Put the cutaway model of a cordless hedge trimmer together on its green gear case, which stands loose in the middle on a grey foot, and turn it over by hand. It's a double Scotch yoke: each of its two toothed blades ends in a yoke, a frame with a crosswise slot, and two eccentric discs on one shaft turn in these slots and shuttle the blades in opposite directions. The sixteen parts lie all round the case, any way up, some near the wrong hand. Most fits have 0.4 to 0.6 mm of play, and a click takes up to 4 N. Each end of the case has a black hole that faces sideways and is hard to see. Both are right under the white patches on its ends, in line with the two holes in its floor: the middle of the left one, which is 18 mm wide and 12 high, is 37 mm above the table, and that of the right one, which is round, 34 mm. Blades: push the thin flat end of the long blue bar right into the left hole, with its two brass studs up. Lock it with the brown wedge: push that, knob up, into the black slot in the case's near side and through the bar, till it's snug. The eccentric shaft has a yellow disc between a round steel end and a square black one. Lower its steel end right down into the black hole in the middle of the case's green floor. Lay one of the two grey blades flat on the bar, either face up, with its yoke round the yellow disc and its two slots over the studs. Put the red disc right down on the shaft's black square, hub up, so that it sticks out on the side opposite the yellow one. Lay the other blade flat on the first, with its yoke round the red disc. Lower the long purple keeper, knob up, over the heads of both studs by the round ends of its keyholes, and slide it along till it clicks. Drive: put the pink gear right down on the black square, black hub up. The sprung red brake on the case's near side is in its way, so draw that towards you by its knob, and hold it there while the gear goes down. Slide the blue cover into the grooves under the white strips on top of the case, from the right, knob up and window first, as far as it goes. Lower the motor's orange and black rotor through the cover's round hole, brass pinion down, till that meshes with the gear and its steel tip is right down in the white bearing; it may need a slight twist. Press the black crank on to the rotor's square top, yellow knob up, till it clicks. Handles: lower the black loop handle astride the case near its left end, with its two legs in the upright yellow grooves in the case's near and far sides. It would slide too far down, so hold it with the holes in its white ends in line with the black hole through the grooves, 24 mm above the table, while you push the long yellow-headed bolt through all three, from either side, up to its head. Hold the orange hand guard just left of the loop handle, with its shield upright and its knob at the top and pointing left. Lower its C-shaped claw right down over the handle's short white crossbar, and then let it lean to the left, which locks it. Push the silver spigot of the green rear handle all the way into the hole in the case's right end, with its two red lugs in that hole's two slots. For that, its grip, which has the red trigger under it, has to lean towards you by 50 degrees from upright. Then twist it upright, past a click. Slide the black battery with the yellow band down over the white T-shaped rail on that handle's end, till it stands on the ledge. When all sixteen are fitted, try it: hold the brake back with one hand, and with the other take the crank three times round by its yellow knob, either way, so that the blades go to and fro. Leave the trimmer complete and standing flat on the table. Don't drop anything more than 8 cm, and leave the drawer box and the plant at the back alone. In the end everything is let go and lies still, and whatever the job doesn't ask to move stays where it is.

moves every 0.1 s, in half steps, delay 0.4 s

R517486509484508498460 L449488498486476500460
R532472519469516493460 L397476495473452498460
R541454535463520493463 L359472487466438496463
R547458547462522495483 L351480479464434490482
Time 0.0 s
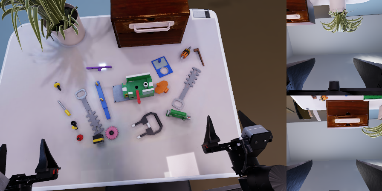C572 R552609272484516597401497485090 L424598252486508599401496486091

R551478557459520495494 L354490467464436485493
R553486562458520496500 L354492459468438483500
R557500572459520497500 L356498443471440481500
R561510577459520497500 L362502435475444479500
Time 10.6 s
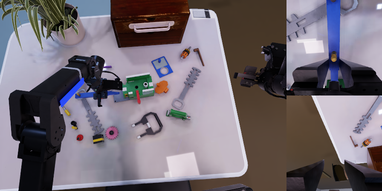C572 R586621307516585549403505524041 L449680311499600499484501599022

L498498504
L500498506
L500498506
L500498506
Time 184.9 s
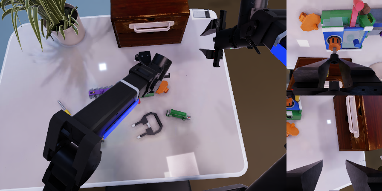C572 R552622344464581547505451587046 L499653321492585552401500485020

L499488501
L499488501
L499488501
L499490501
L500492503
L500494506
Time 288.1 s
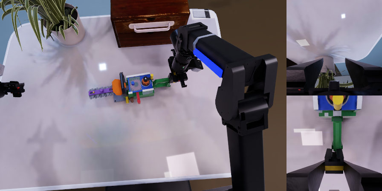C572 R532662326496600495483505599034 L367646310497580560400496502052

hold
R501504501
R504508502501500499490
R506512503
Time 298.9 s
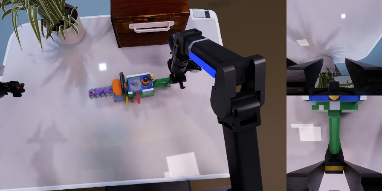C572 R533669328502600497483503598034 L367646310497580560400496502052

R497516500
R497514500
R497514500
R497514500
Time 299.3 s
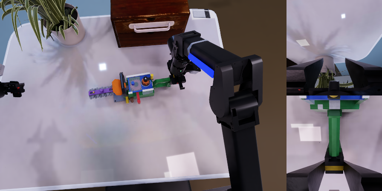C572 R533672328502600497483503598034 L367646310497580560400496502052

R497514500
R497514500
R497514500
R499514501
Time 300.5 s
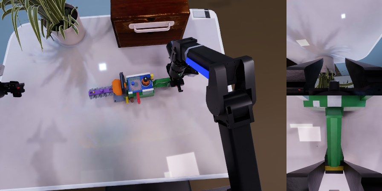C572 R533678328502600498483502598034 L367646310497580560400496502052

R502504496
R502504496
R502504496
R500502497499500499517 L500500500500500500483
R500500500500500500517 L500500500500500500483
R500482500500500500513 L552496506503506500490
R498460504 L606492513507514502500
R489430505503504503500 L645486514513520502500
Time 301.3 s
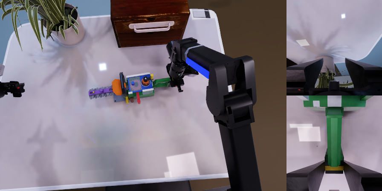C572 R533679328502600498483502598037 L367646310497580560400496502045

R477410508504508507500 L654480512517522501500
R443394504505516517500 L647478493517520501500
R417388499506524527500 L646478483517520501500
R403384490506528533500 L646482475518520499500
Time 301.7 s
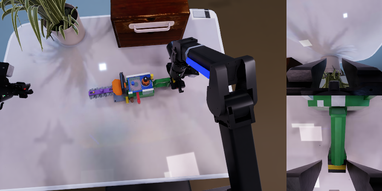C572 R533675327503600496483504599050 L384646311503579561401495510036

R403384484502530534500 L645488470517520498500
R417420482498526530500 L644506477517520495500
R427456484496522525500 L643522489519520493500
R456480492498514516500 L640538494519518493500
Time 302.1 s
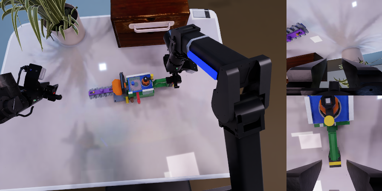C572 R521656327490599500495499600050 L413643307513573567403495525036

R479486501501506507500 L639548496517516492500
R494484508504502504500 L638546486517516489500
R497484508 L637540476516516488500
R496484507 L634534459516516485500
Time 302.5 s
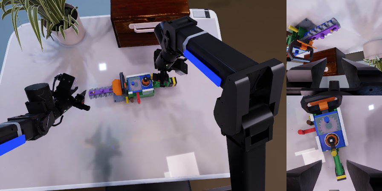C572 R509648322477597500508502600050 L442648303527566570408495540036

R497484506 L632530447515516483500
R497488506 L617530461513512485500
R498494504 L605530481512510486500
L557516499507502490500
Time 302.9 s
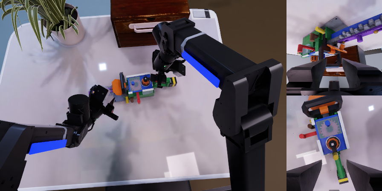C572 R509648323476597501509501600050 L469658298540558571414497551036

L517502503504498496500
L494494508503494497500
L493496504
L494498500
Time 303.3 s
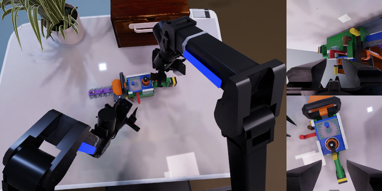C572 R509646323475597502509501600050 L490665291552551569420501559036

L494498500
L494498500
hold
hold
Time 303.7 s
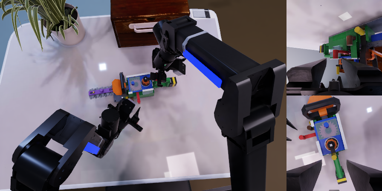C572 R508646324475597502509500600050 L489665292551549570419501558036

hold
hold
R496514498 L507504510
R494526500 L512508516
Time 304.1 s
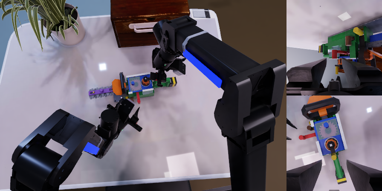C572 R508646324475597502509500600050 L489665292550550571418501557036

R493532498 L512514516
R493526496 L507516504
R492520497 L506514503
R493518498 L507512504
R494522497 L508514506
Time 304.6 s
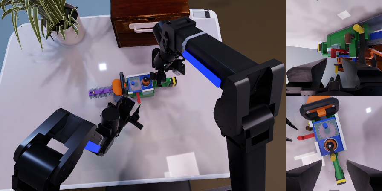C572 R508649324475597502510500600050 L490665295550548572418500557036

R494524497 L507514504
R493524496 L507514504
R493520496 L507512504
R494514497 L506510500
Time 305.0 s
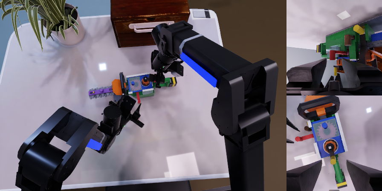C572 R507651324474597503510500600050 L491666297550548572418500557036

R497510497 L503510497
R497506497 L502508496
R497506497 L502508496
R497506497 L503506497
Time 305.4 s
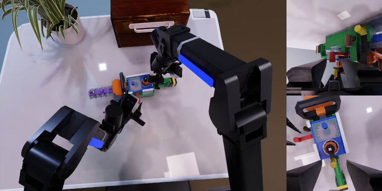C572 R507654324474597502510500600050 L491667298550548572418500557036

R497506497 L503506497
R500506497 L501506499
R500504497 L500504497
hold
hold
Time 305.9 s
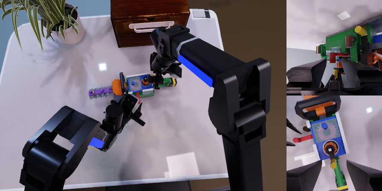C572 R506654324474597502509500600050 L492667298550549572418501557036

hold
R500500500500500500460 L500500500500502500471
R500500500500500500460 L500500500500500500471
R500502500500500500464 L503504492500502500484
R500500500500500500483 L503506489499502501494
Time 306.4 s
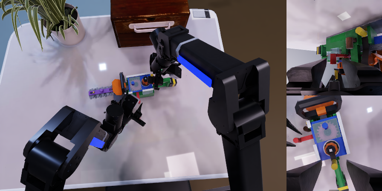C572 R506654324475597502509500600050 L492668298550549571418501557036

R500500500500500500490 L503506486499502501494
R500500500499500499490 L502508484496504501494
R500500500499500499490 L503510480
L505512476496504501490
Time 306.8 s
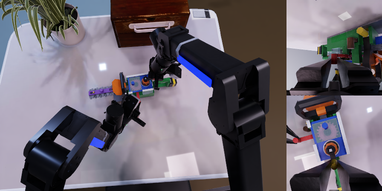C572 R506654324475597502509500600011 L492668297551549571418501557014

L505512479496504501490
L503512483494504503490
L503512486494504503490
L503512486494504503490
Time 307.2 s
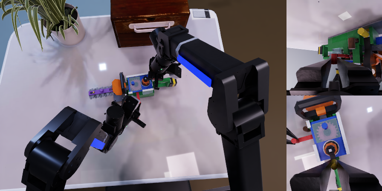C572 R506654324475597502509500600011 L492668296551549571418501557014

L503512486494504503490
L503512486494504503490
L503512486496504501490
L503510489496504501490
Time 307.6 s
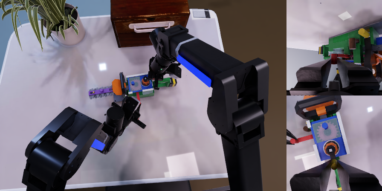C572 R506654324475597502509501600011 L492668295551549571418501557014

L503510489496504501490
L503510486494504500490
L503510489494504500490
R497502511 L503510489496504501490
R492504524 L505510487496504501490
R476502530 L505510487496504501490
R465502527 L503510489494504500490
R450504508 L503508489494504500490
R444504493 L503508489496504501490
R452504466 L503510489496504501490
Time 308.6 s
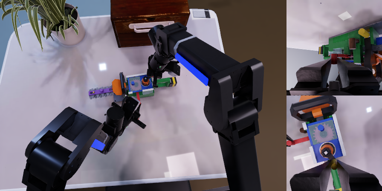C572 R504654328475597502509500600011 L492668295551549571418501557014

R462504445 L503510489494504500490
R496504440 L503510489496504501490
R522504441 L503510489496504501490
R546504462 L503510489494504500490
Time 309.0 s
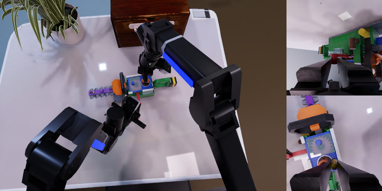C572 R494654327475597501508501600011 L492668295551549571418501557014

R563504479 L503510489494504500490
R565504510 L503510489496504501490
R563504534 L503510489496504501490
R538502555 L503508489496504501490
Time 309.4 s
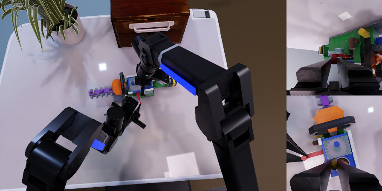C572 R496654316476597503509500600011 L492668295551549571418501557014

R514502567 L503510489496504501490
R477502552 L503510489496504501490
R458502537 L503510489494504500490
R445504508 L503508489496504501490
